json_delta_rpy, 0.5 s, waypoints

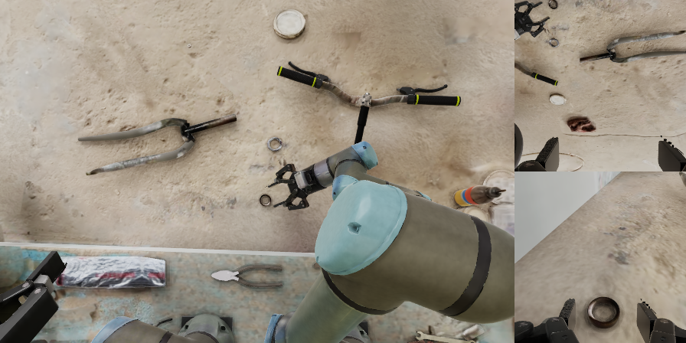R 404 -5 52, -27 76 -59, 94 34 0, 58. L 268 273 691, 65 -5 -76, -1 100 -6, 88. Camera 304 -3 1027, 18 6 -98, 1 -100 -5

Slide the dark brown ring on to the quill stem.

{"right": {"position": {"x": -6.4, "y": 16.9, "z": -16.0}, "rotation": {"roll": 0.1, "pitch": 0.1, "yaw": 0.0}, "grip": 0.67}, "left": {"position": {"x": 0.2, "y": 0.0, "z": 0.2}}}
